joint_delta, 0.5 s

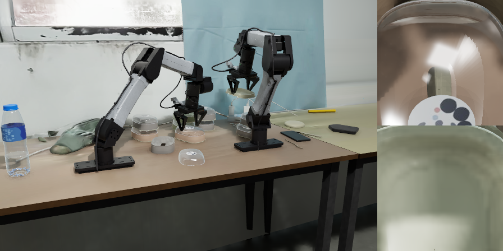R joints -6 60 68 -82 -2 -17, 189 -325 209, 26 1 -96, 18 -98 4, 88. L joints -65 131 113 -70 -10 -90, 215 -88 64, 17 4 -99, 42 -91 3, 97. Camera -1132 434 429, 90 -35 -25, -36 -93 0

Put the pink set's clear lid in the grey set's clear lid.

R500500500500500500496 L499525501508498504501
